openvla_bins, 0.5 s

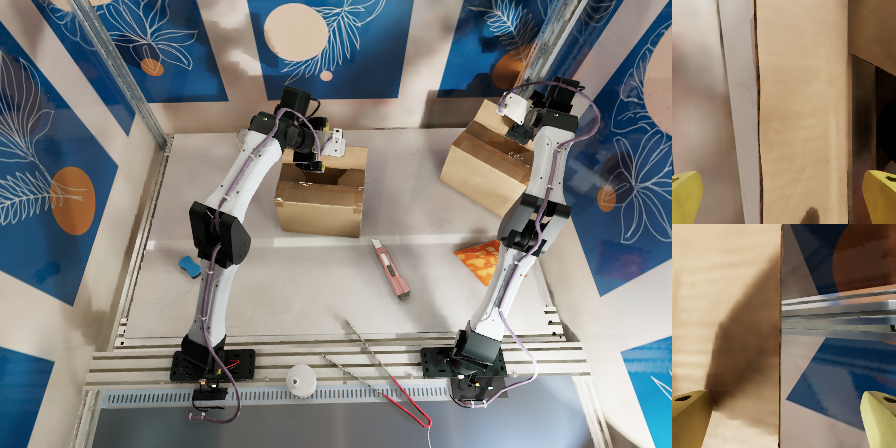R 513 -294 1055, 10 -35 93, 43 -83 -36, 75. L -33 -199 1012, 46 2 89, -10 99 3, 79. Camera 998, -1 -50 -87

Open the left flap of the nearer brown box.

100 155 107 107 97 139 246 123 152 122 93 139 125 235
